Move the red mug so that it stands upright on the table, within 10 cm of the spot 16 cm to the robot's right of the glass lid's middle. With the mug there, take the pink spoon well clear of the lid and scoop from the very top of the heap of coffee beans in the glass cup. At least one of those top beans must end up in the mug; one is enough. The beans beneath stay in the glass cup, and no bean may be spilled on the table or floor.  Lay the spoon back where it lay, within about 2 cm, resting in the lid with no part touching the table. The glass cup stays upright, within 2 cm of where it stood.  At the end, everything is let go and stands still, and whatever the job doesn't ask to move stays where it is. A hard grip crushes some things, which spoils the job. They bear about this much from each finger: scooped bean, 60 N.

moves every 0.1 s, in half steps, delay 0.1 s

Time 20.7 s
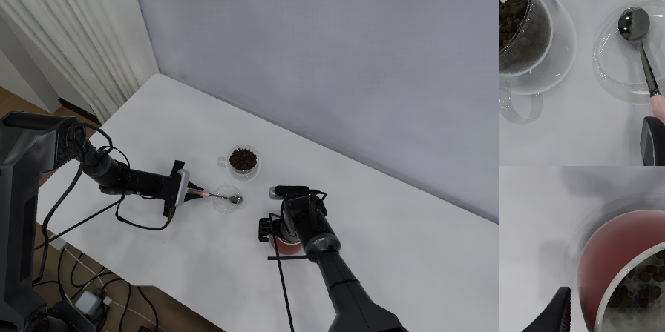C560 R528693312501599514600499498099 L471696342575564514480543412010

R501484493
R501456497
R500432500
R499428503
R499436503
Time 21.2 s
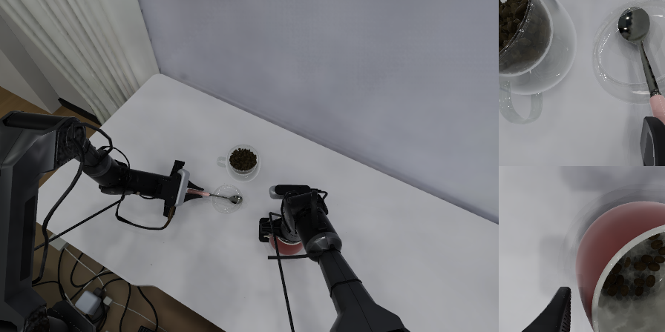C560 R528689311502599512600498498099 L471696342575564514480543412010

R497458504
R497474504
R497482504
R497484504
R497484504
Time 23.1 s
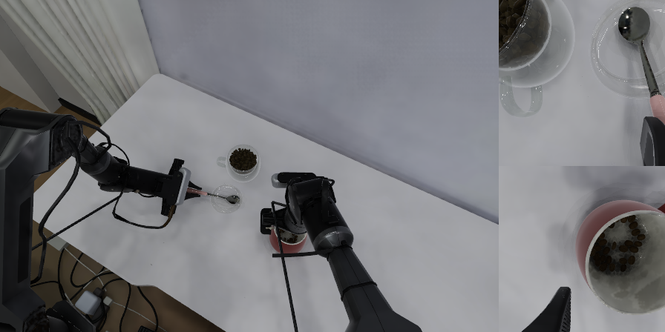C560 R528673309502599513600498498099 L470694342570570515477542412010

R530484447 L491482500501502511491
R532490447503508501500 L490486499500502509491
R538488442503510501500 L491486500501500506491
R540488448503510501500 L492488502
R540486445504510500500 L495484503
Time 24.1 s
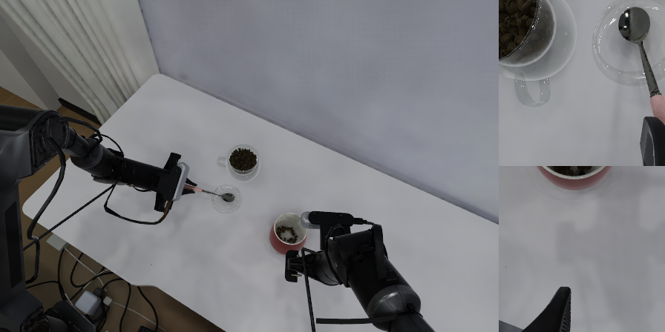C560 R539663283501599512600499492099 L467687342564575516475540412010

R535492455503508498500 L521440504503484498491
R530494463503506498500 L533430502503474498491
R524496477502506499500 L530442504503476498491
R517500490 L542448509503468498491
R512504498 L550454511505460497491
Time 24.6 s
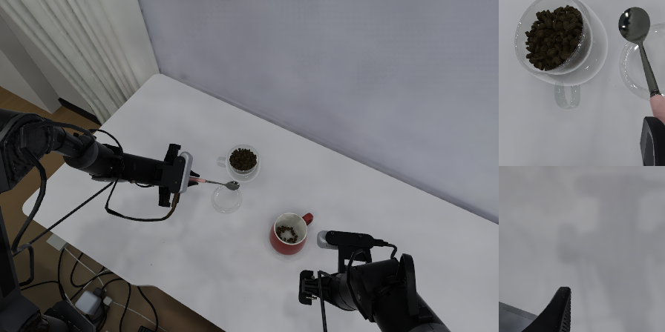C560 R543660274502599512599499490099 L470677342563574524484542411010

R509506500 L563458510505456497491
R509506500 L561464511507458496491
R507504501 L550472511505466497491
R505504502 L540476510505472497491
R503502501 L534478508503476498491
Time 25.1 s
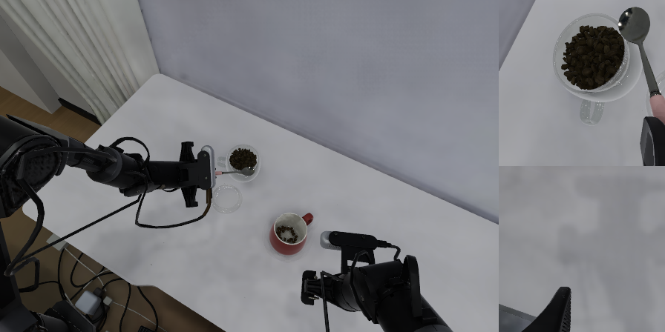C560 R545660274502599513599499488099 L482670343554573543510544411010

L532480507503480498491
L527480508503484498491
L526478510505486497491
L525476511505490497491
L526476513506492494491
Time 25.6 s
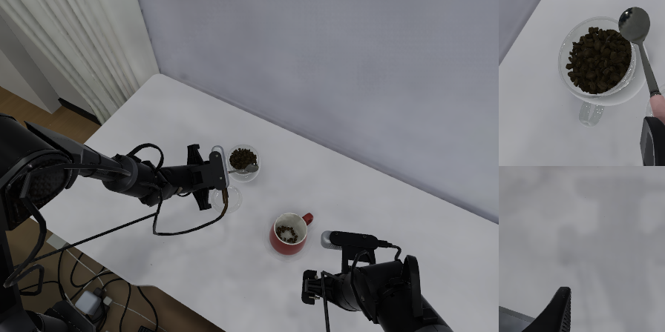C560 R545660274502599513599499488099 L486670342547573549521545413010

L527474512506492494491
L529474511507490496491
L525476511507492496491
L520478512505496497491
L516480512
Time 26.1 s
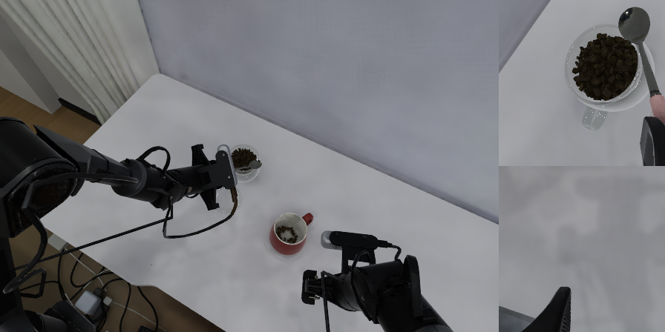C560 R545660274502599513599499488099 L488669342544572553527546415010

L515482510
L515482510
L515482510
L513484507
L509488504
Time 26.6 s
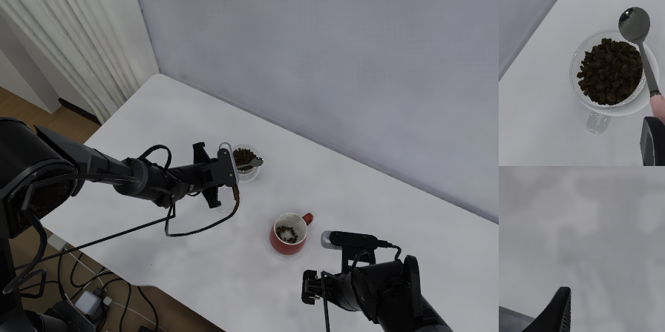C560 R545660274502599513599499488099 L489667344545572554527547416010

L503494501
hold
hold
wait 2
L498496501492496502491
L497492502484494504491
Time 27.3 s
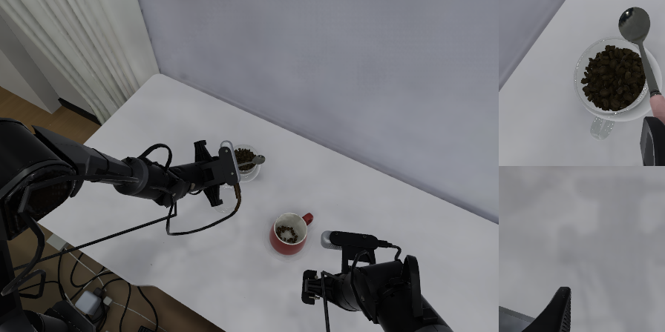C560 R545660274502599513599499488099 L490666344545571554527547416010

L497484506473488508491
L495478507465484511491
L491478509462482514491
L487480510460480515491
L485484513463480521491
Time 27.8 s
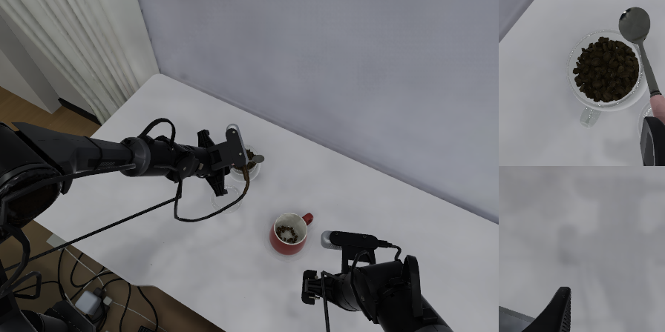C560 R545660274502599513599499488099 L491662345536583542531532410010

L485484513465484524491
L485490515470486533491
L485496515472490541491
L487500514477490545491
L493502508483490546491
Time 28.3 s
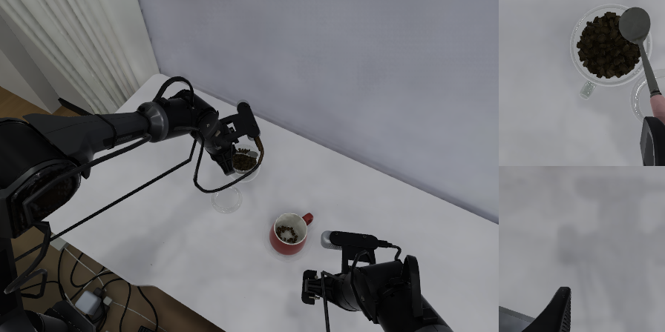C560 R545660274502599513599499488099 L491656349516595527536519409010

L493508499490490540491
L491514496496492534491
L489514497498494522491
L490512499498496513491
L491510500499498507491
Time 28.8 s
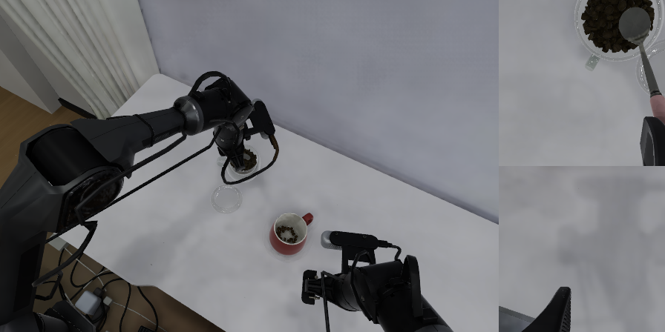C560 R545660274502599513599499488099 L491656350495597522536523409010

L494508501
L494508501
L495508498
L497508499
L497504499
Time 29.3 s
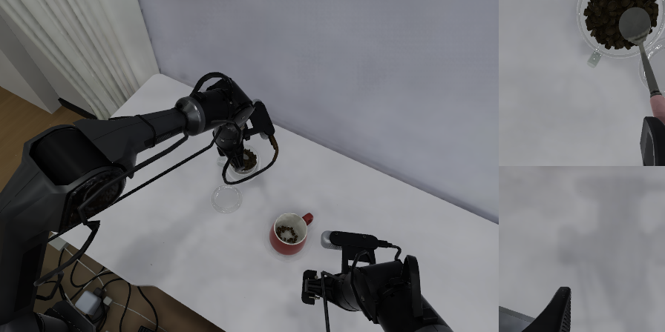C560 R545660274502599513599499488099 L491657350493597522536523410010

hold
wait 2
L500508500
L498516501
L497526499
L496536497
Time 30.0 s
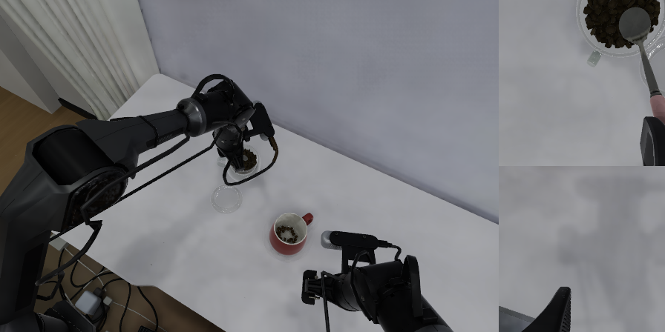C560 R545660274502599513599499488099 L490658350492597522536524410010

L497536499
L500534500
L501524502
L502518503
L505514504
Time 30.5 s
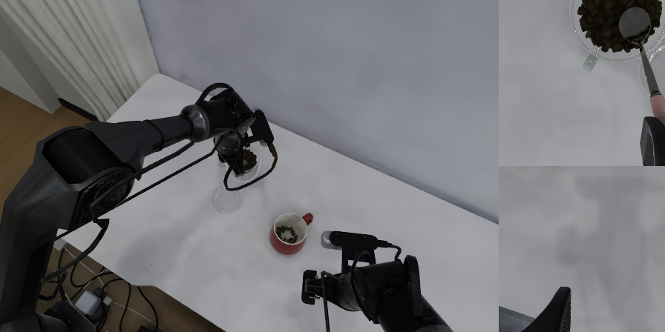C560 R545660274502599513599499488099 L490663350491597522536524410010

L508510507
L508508507505500493491
L507506505509500491491
L504508503511500487491
L503506501513500486491
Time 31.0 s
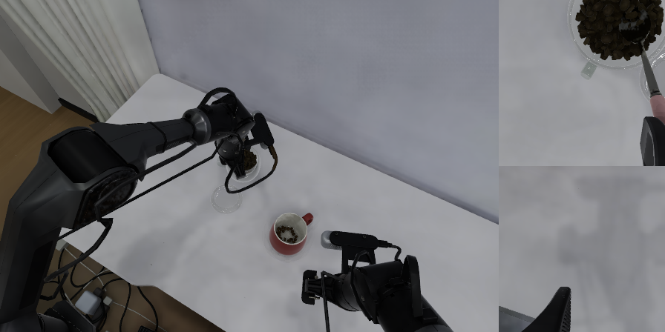C560 R545660274502599513599499488099 L491666350493597523536524410010

L502506499515502485491
L500506500515502485491
L498506501513504486491
L495506503511506487491
L493504504508506486491
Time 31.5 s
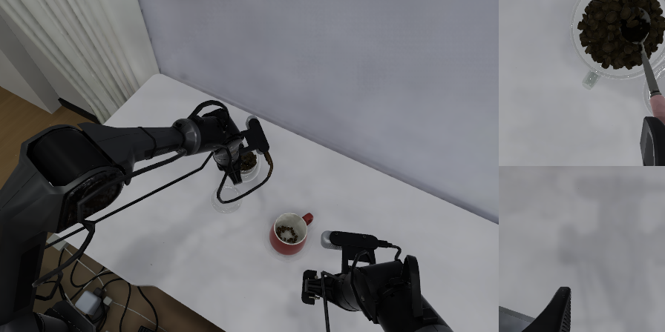C560 R545660274502599513599499488099 L491668350501595531537528412010

L490504506508506486491
L488504507508506486491
L486502508508506486491
L486502508508506486491
L486502508509508488491
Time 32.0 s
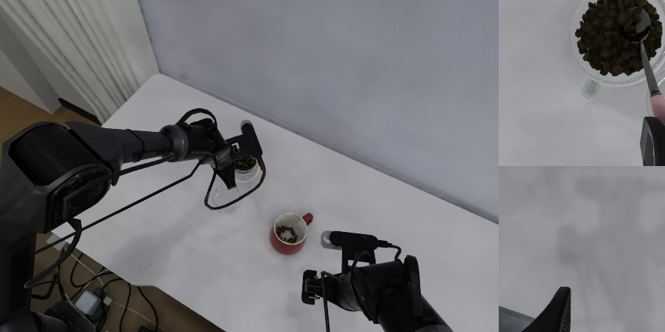C560 R545660274502599513599499488099 L490670349511593535536530411010

L488502507509508488491
L488502507509508488491
L488500507510508485491
L488500507509506483491
L487494505508504482491
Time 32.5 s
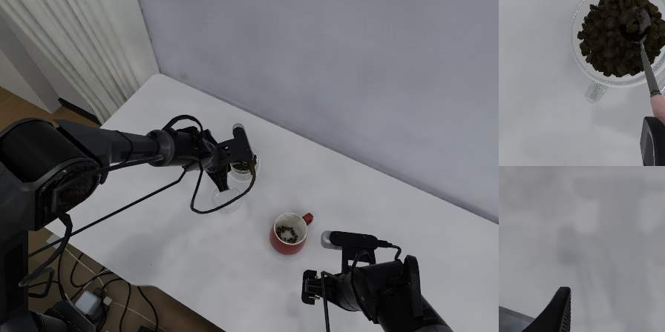C560 R545660274502599513599499488099 L487672350520590539533531411010

L487488505509502479491
L483474503514506481491
L479462500520508482491
L480460497524508486491
L480464497527510492491
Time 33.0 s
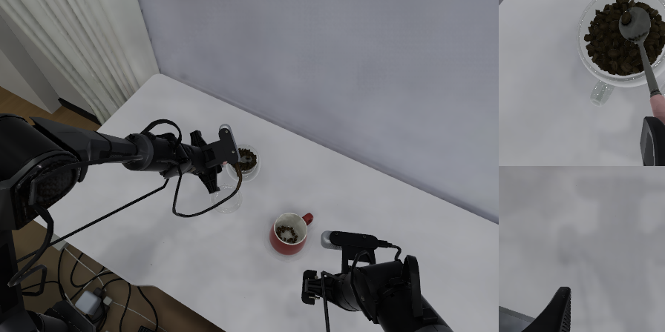C560 R545660274502599513599499488099 L484669349532584544532533412010

L483474503522502494491
L485482506514498497491
L491488508507498496491
L492490507505498497491
L492492507
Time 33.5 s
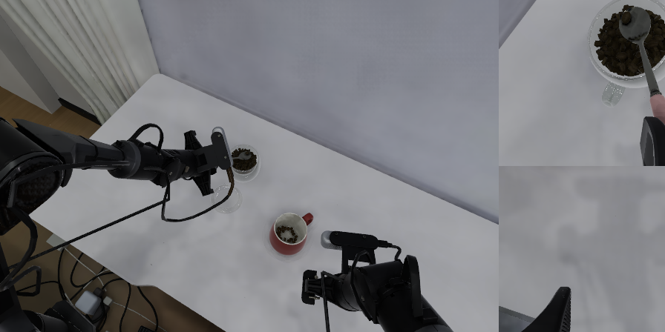C560 R545660274502599513599499488099 L483666348536579550530540414010

L492492507
L494494506
L496496505
hold
hold
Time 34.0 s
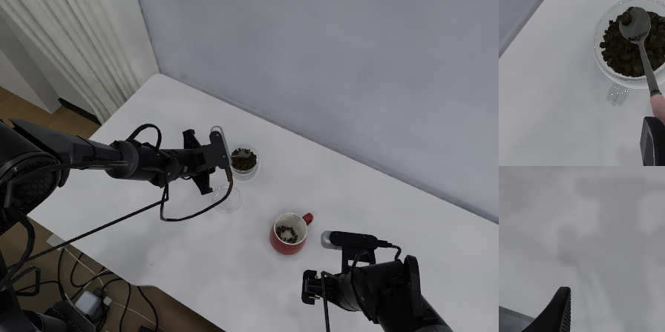C560 R545660274502599513599499488099 L482666349536578551531542415010

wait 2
L502504495503500498491
L503506489506502494491
L508514477515504489491
L514520464519508485491
L529524445522514483491
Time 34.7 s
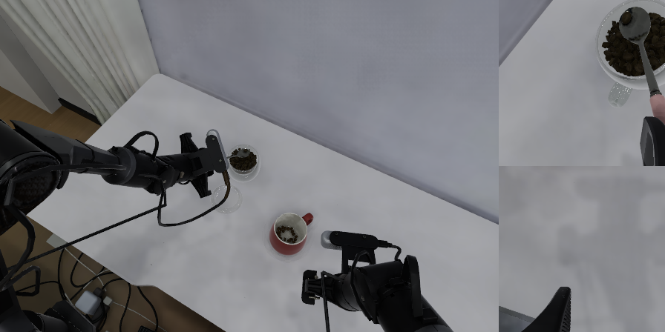C560 R545660274502599513599499488099 L482666348539573556533545417010

L541528429522518483491
L549522420517522486491
L550516417512524489491
L541510434506520494491
L541508434503520496491
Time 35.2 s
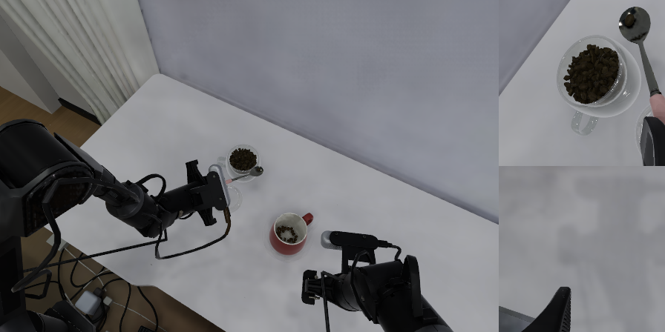C560 R545660274502599513599499488099 L488670334553561559529552420010

L547508428500522500491
L542510431498522501491
L542510428498522501491
L542510431498522501491
L540510432498522501491
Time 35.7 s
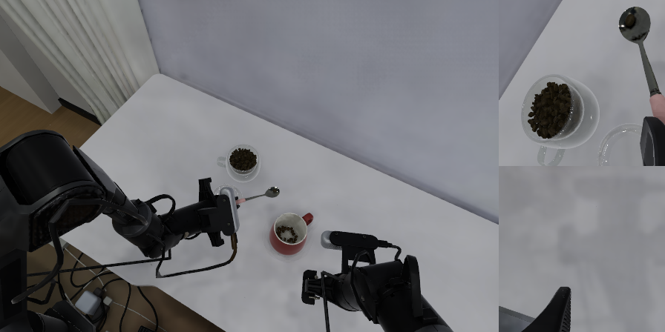C560 R545660274502599513599499488099 L496669322561560552519553417010

L526510453498516501491
L522510458497514502491
L521510460497512504491
L520510459497512504491
L518512462497512504491
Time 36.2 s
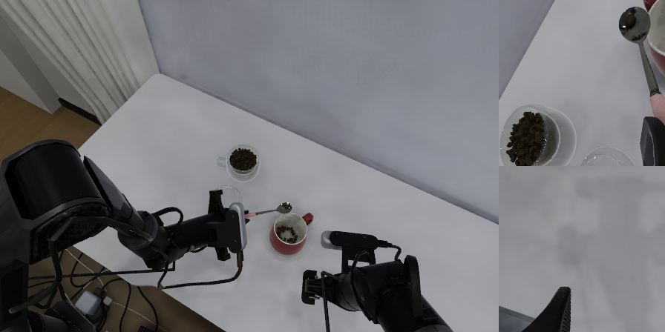C560 R545660274502599513599499488099 L501669315566559547512553416010

L513512470497510504491
L510512474497508504491
L510512474497508504491
L510512474497508504491
L510512474497508504491
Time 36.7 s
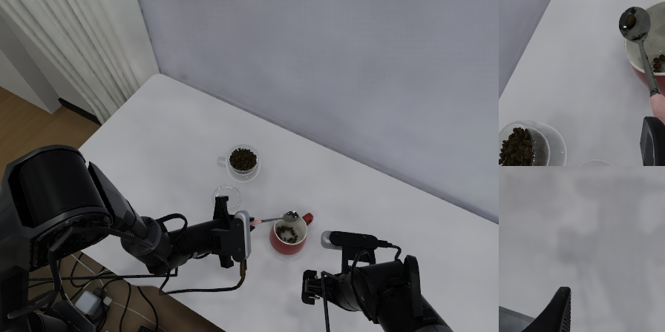C560 R545660274502599513599499488099 L505669310568559543508553415010

L509512475497508504491
L505512481497506504491
L503514485
L501514486
L502514487
L500512488
L500512488
L500512488
